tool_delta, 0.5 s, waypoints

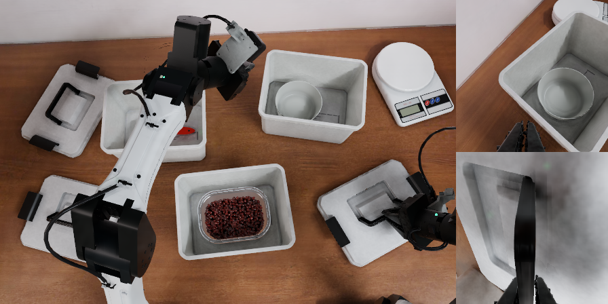R 322 862 151, -48 81 33, 36 53 -77, 7. L 17 682 429, 66 58 48, 55 6 -83, 0. Camera 913, -4 94 33, 100 4 0

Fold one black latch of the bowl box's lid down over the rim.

R475393408503509504493 L500500500
